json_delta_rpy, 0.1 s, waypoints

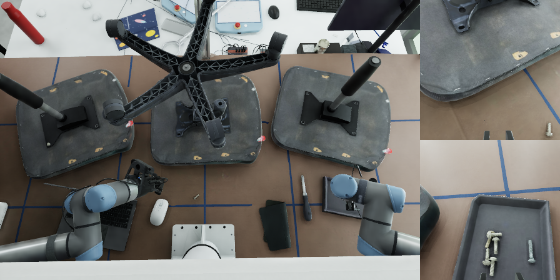R 228 -611 84, 0 -53 -85, -100 7 -4, 35. L 295 175 135, 31 -39 -86, -50 -84 20, 21. Camera 124 -29 1131, 32 0 -95, -2 -100 0

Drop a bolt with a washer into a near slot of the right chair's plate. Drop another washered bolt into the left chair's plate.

{"right": {"position": {"x": 5.0, "y": -50.1, "z": -20.0}, "rotation": {"roll": -2.8, "pitch": 2.6, "yaw": 9.3}}, "left": {"position": {"x": -71.4, "y": -68.5, "z": -50.0}, "rotation": {"roll": -1.3, "pitch": -13.1, "yaw": -10.5}}}
